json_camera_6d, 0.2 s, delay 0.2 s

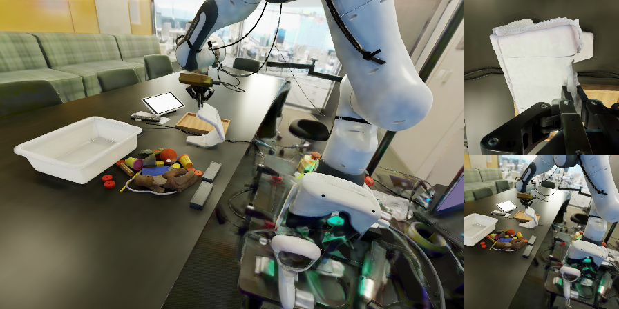R -150 -241 993, -7 70 71, -99 -15 5, 10. Camera 560, 15 -84 -52
{"arm": {"position": [-0.150, -0.241, 0.993], "rotation": [-0.140, 0.702, -0.699, -0.988, -0.146, 0.051], "gripper": 0.010}}

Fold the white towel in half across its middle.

{"arm": {"position": [-0.163, -0.244, 0.991], "rotation": [-0.184, 0.687, -0.703, -0.981, -0.169, 0.092], "gripper": 0.000}}
